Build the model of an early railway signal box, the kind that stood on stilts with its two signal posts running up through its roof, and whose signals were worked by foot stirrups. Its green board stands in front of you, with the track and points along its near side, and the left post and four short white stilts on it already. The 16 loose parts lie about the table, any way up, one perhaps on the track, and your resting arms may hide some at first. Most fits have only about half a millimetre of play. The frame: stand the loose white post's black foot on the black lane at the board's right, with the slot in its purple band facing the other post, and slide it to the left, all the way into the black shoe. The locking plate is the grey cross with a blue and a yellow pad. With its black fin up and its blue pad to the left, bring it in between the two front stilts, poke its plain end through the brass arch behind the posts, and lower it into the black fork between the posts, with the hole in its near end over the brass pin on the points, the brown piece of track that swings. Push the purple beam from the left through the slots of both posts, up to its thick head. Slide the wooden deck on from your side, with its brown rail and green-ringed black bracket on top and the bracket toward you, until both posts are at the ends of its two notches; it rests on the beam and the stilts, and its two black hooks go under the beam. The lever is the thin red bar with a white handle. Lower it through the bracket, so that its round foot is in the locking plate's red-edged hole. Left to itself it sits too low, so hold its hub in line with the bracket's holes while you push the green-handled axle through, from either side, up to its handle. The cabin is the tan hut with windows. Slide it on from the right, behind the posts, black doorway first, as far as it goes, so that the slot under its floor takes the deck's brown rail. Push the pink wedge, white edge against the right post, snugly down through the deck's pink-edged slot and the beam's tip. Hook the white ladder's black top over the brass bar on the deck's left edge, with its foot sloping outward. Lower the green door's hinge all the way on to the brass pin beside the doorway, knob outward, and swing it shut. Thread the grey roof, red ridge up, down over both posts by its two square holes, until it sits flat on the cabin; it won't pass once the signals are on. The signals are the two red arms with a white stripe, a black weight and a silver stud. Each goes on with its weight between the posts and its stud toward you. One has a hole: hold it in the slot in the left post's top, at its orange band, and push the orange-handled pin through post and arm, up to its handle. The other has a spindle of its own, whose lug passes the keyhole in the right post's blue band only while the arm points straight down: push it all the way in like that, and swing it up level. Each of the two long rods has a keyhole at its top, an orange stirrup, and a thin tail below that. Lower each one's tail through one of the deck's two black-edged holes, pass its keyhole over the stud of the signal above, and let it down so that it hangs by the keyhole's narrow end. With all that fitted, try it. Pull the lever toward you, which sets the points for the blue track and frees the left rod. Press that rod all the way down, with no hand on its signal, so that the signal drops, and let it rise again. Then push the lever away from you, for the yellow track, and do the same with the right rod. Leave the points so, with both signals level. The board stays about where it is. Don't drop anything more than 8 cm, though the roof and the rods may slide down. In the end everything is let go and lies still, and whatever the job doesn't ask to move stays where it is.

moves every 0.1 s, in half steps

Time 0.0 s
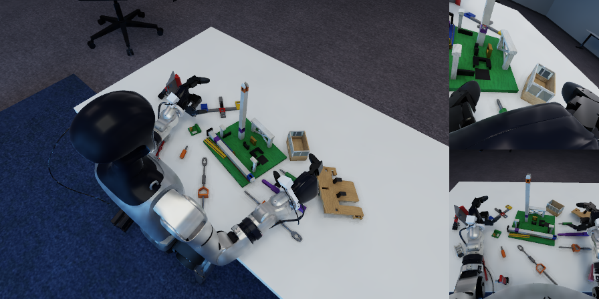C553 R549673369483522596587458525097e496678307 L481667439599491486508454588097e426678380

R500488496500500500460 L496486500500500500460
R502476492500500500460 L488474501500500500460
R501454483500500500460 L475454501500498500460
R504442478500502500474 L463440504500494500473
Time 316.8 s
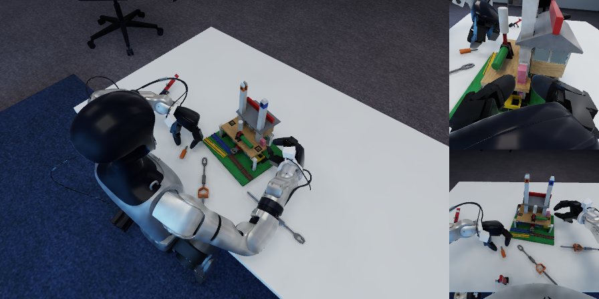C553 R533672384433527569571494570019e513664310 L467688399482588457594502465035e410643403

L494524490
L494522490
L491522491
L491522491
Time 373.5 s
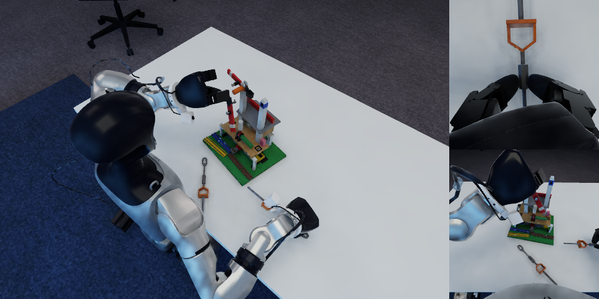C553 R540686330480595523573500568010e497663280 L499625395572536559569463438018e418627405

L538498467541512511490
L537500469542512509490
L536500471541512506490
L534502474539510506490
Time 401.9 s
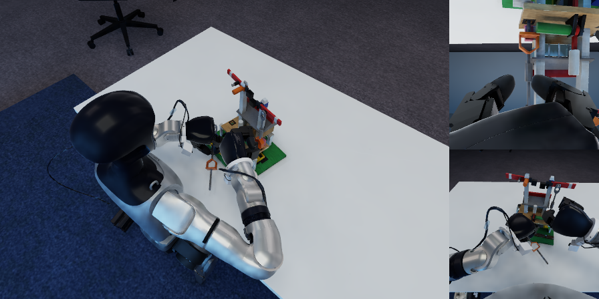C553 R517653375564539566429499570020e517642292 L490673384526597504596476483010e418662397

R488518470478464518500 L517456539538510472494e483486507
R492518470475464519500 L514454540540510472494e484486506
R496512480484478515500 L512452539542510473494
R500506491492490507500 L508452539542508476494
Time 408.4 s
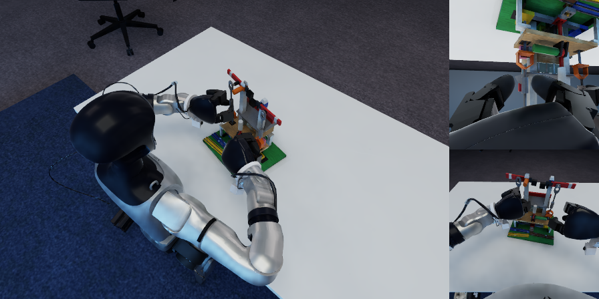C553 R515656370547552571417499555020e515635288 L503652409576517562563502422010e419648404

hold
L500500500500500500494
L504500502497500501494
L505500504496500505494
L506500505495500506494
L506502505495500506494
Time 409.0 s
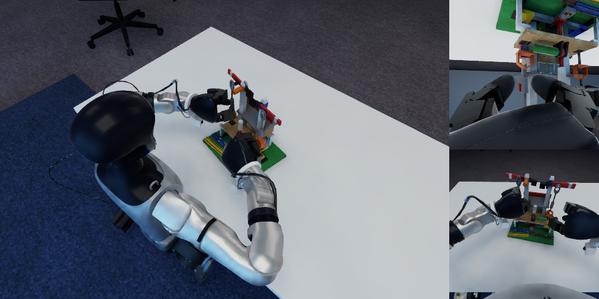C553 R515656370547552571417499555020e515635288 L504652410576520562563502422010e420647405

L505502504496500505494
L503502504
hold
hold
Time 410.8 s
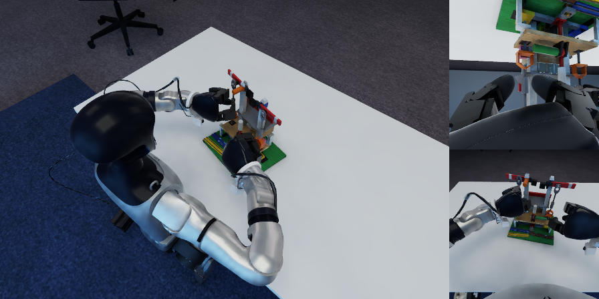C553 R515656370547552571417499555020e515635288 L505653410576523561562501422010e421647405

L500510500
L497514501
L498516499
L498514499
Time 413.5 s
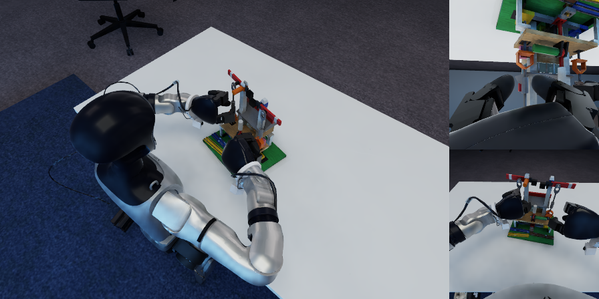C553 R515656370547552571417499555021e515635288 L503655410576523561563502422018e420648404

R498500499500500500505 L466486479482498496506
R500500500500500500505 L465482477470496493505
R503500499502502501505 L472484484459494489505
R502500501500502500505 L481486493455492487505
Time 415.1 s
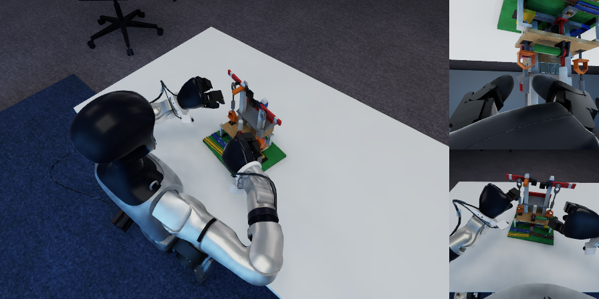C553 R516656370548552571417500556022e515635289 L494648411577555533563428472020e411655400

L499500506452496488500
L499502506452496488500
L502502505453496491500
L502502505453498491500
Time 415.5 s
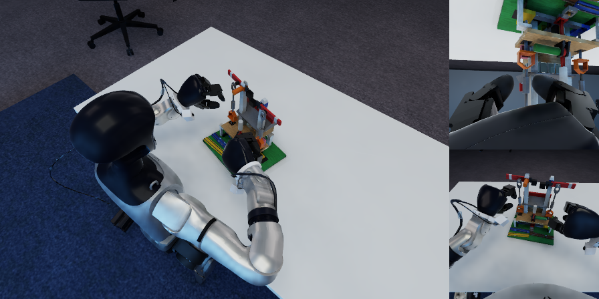C553 R516656370548552571417500556022e515635289 L494648414580557520559419496020e412658398

L503502504453498491500
L502504505452498490500
L504506506451498492500
L505506504452500493500
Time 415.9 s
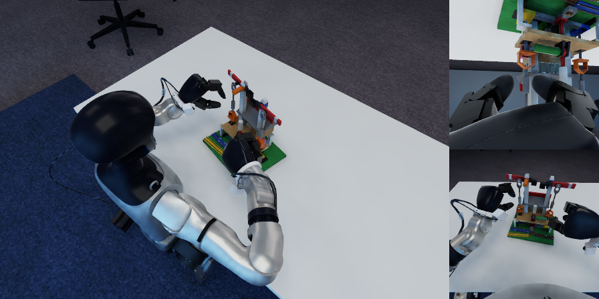C553 R516656370548552571417500556022e515635289 L495649416583556506554418520020e414661397

L505506504452500493500
L504508506452500493500
L504508506452500493500
L504510506452502493500
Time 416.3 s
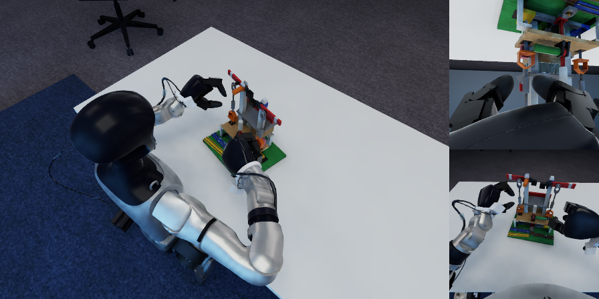C553 R516656370548552571417500556022e516635289 L496649417586551492549424543020e417664395

R487498518 L505510504452502493500e517524484
R473494538 L505510504452502493500e517524484
R463496549499498502500 L503510504453502491500
R462500546 L503510504454502494500
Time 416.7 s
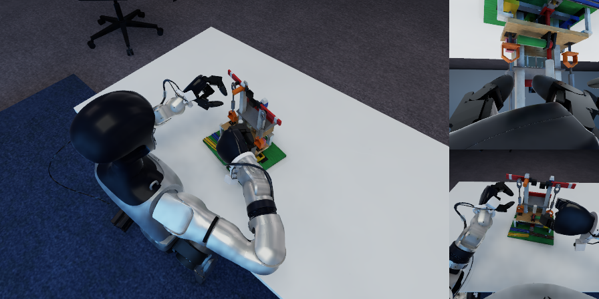C553 R510653378546551572417497555022e519641296 L496651419588541478545436562020e420668393

R467504546 L505512498452502493500
R474506545 L505512498456502495500
R487508532 L504508495469504496500
R499514526 L504510495470504497500
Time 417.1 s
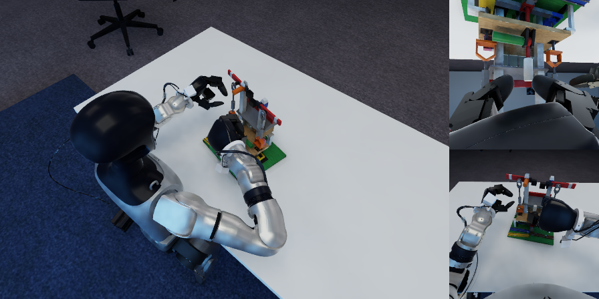C553 R506654385546553572417497555022e521645305 L497653420590532470543451576020e423670391

R506516525 L506508492470504497500
R506514525 L506508492471504495500
R508510521 L506506492473504496500
R505508518 L506506492473506496500
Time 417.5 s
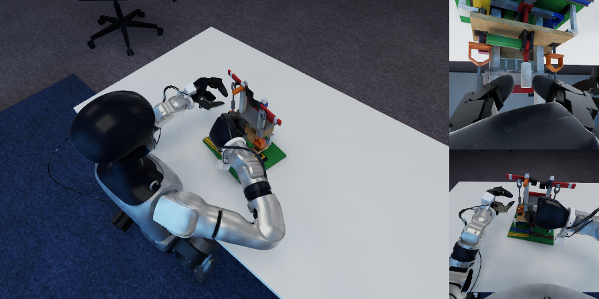C553 R507656389547554570417498556022e521647309 L497654421591524466541464583020e424671390

R503506517 L504508491475506497500
R501506516 L504506491478506496500
R499502511 L505506489471506495500
R498498504 L505508489461506494500
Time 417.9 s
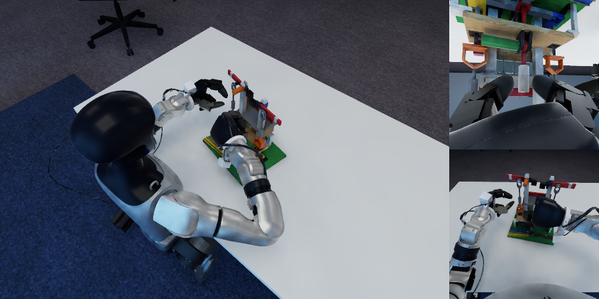C553 R507658391547554570417498556022e521648311 L497656421591516462541477588020e426672389

L504508487453506496500
R497496501 L504508487453508496500
R497496501 L504506487470506497500
R497496501 L505502489487506498500
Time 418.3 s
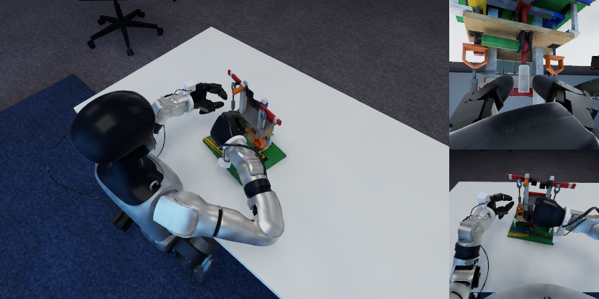C553 R507658391547553570417499556022e521648311 L497658421591504459541496591020e429673388

R497496501 L506500487498506499500
L507500486
L506500487
L506500487
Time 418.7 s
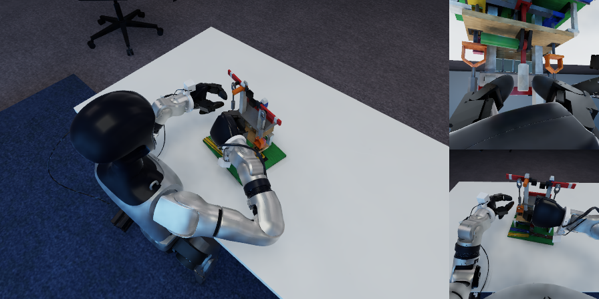C553 R507657392547553571417499556022e521648311 L497658420591504459541497591020e429673388

L506500487
L504500491
L503500495
hold
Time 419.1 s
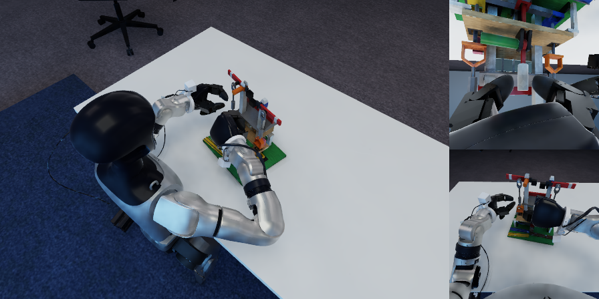C553 R507657392547553571417499556022e521648311 L497658419590504457543496590020e429673388

hold
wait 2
R506506507
R509510513
R513512515501502498500
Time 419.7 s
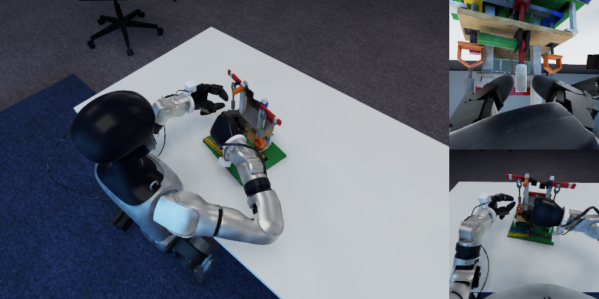C553 R507658393546552571417499555022e521649312 L497658419590504457543496590020e429673388

R514512513
R513510510
R511508510
R511508510
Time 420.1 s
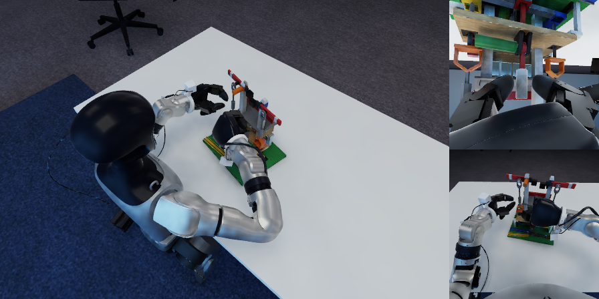C553 R508660395547552571417499555022e520649314 L497658419590504457543496590020e429673388

R512508512
R511504510
R509502504
R504500502
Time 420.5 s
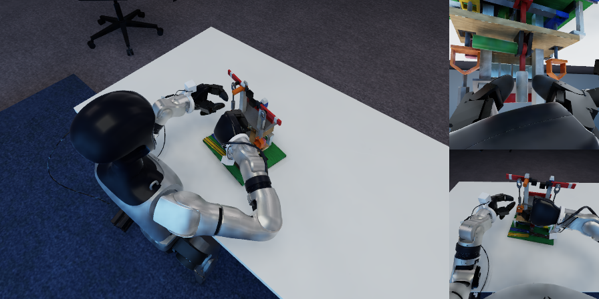C553 R509661396547552571417499555022e520650315 L497658419590504457543496590020e429673388

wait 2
R504500500
R504498500
hold
R503500499500502500495
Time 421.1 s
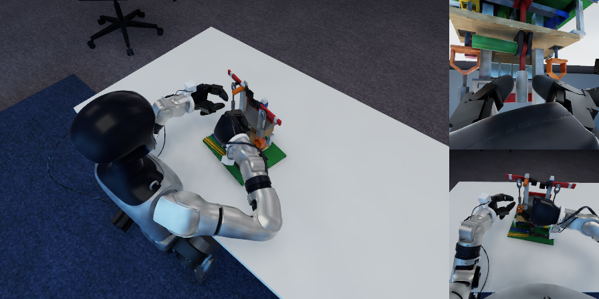C553 R510661396547552571417499556022e520650315 L497658419590504457543496590020e429673388

R502500501500502500495
R502500501500502500489
R500500500500500500489
R500500500500500500491
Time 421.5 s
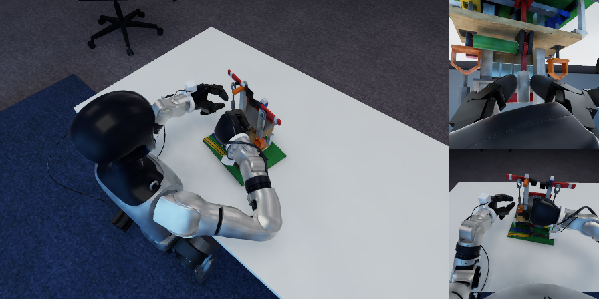C553 R510661396548552571417499556014e520650315 L497658419590504457543496590020e429673388

R500500500500500500493
R500500500500500500494
R500500500500500500495
R500500500500500500495
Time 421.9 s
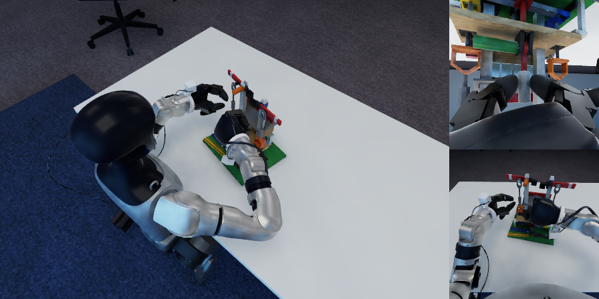C553 R510661396548552571417499556013e520650315 L497658419590504457543496590020e429673388

R500500500500500500495
R500500500500500500505
hold
hold
hold
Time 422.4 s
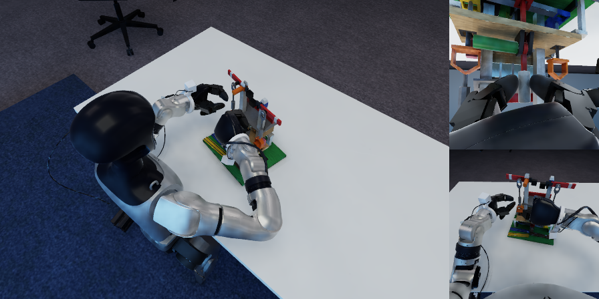C553 R510661396548552571417499556013e520650315 L497658419590504457543496590020e429673388

R498500499502500496500 L509500495
R496500498505500494500 L518500491
R496500498505500494500 L514500493
R495500497505500494500 L514498498
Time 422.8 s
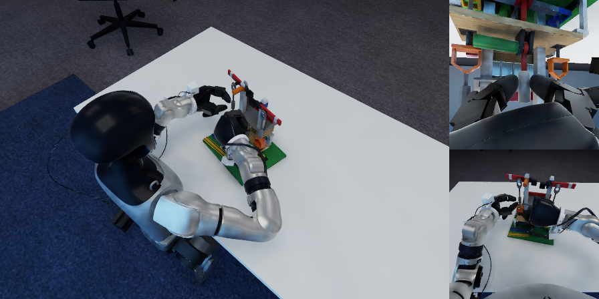C553 R510660396550549572418501557013e520651314 L500658417590502456544497590020e431673387

R495502497506500492500 L514498498
R495502497506500492500 L515500496
R493502497506498492500 L514500498
R491502496506498492500 L516498499
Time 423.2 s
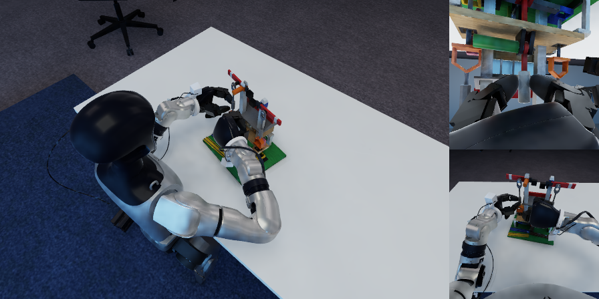C553 R509661395552544573418502557013e520651314 L502658416590503456544497590020e432673387

R493502497505498494500 L513498500
R493502497506498492500 L506498501
R491502496507498490500 L503498504
R493502497505498494500 L501498503
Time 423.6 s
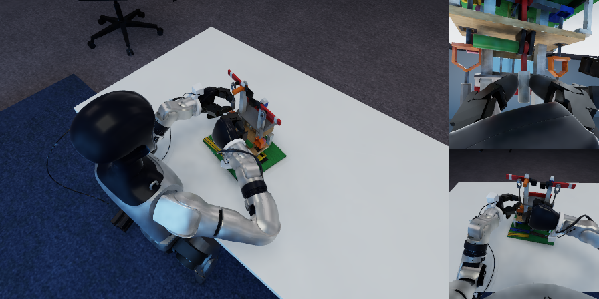C553 R509661395554538575418504557013e519652313 L503658416590503456544498590020e433673387

R495502497 L501498503
R495502497 L501496503
R495500497
R496502498
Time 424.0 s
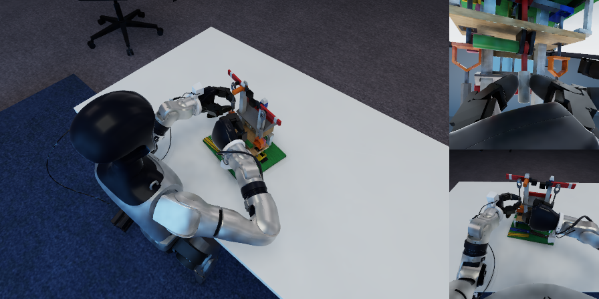C553 R509661395554538575418505557013e519653313 L503658416590503456544497590020e433672387

R496502498
hold
hold
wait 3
L500500500500500500495
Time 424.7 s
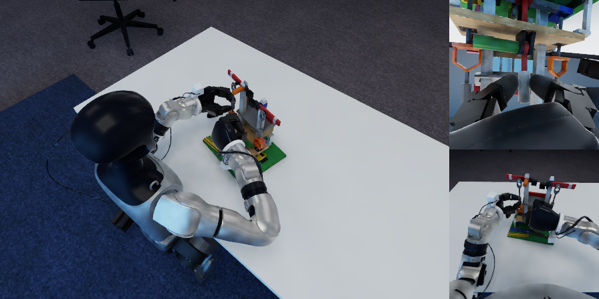C553 R508661395554538575418505556013e519653312 L503658416590503457544497590020e433672387

L500500500500500500495
L500500500500500500492
L500500500500500500492
L500500500500500500493
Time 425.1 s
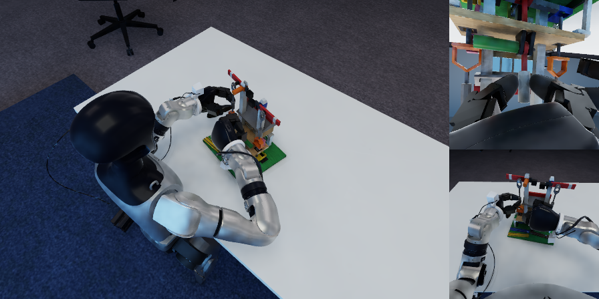C553 R508661395554538576418505556013e519653312 L503658416590503457544497590015e433672387

L500500500500500500494
L500500500500500500495
L500500500500500500495
L500500500500500500495
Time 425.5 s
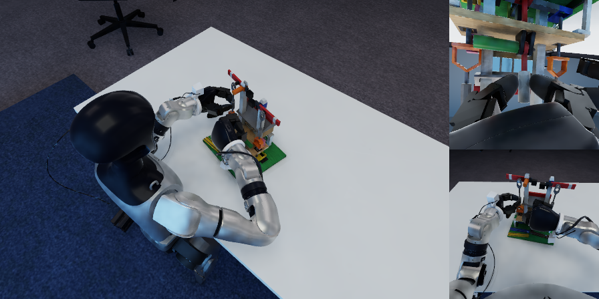C553 R508661395554538576418505556013e519653312 L503658416590504456544497590010e433672387

L499500502500500500495
L499500502500500500495
L500500500500500500506
hold
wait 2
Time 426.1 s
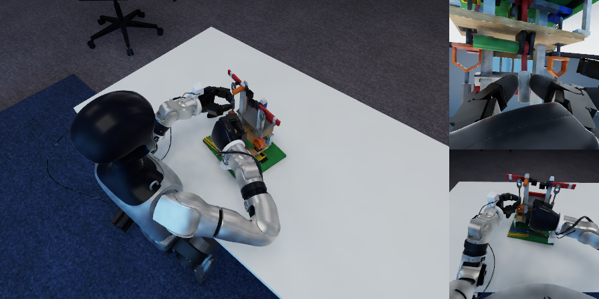C553 R508661395554538576417505556013e519653312 L503658416590504456544497590010e433672387

L500506500
L500510500
L500516500
L501520498501500503500
L501522498502500505500
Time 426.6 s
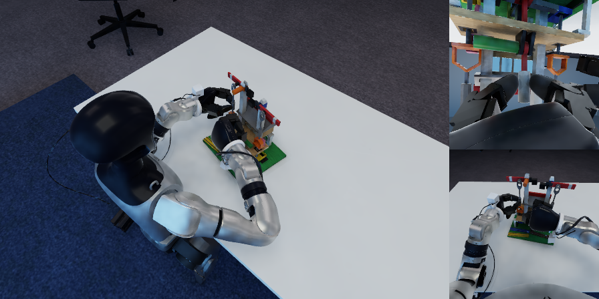C553 R508661395554538576417505556013e519653312 L503659416590503456544495590010e433673386

L502522496504500506500
L502522496503500508500
L502522496503500508500
L502520496506500507500
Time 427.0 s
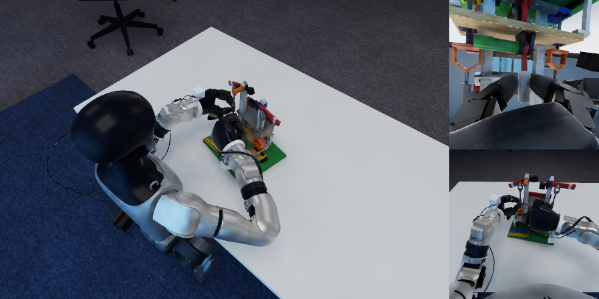C553 R508661395554538576417505556013e519653312 L504661416590507456544494590010e432673386

L503518495506500507500
L502514496504500506500
L501510498
L501508498
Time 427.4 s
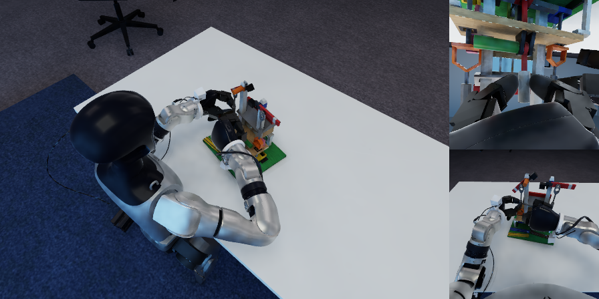C553 R508661395554538576417505556013e519653312 L504662415590510457544493589010e432673386

L501506498
L501506498
L501506498
L501506498
L500504500
hold
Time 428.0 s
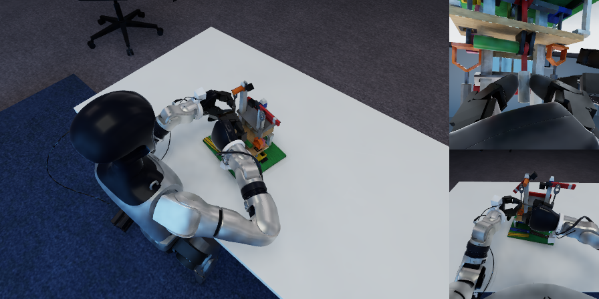C553 R508661395554538576417505556013e519653312 L504662415590511457544493589010e432673386

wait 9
L498502499
L498504499
L500504500
L500506500
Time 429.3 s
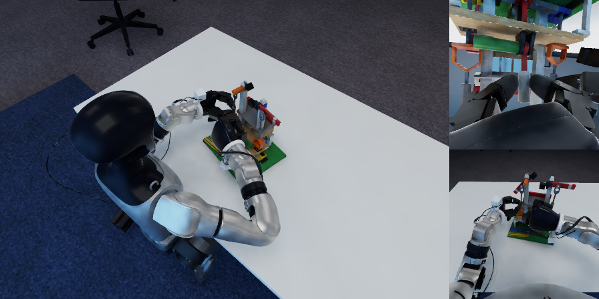C553 R508661395554538576417505556013e519653312 L504663415590510457544493589010e432673386

L499506502
L499504502
L499504502
L497504501
L497504501
L499504502
L499504502
L499504502
L499504502
L499504502
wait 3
L496498503496500498500
L496492503495500497500
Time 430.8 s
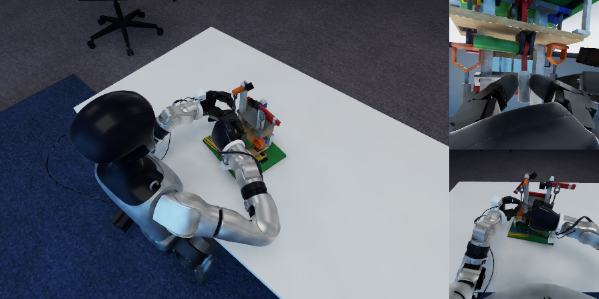C553 R508661395554538576417505556013e519653312 L504663415590510457544493589010e432673386

L496488503493500497500
L496482503492500494500
L496478503494500495500
L496472503496500494500
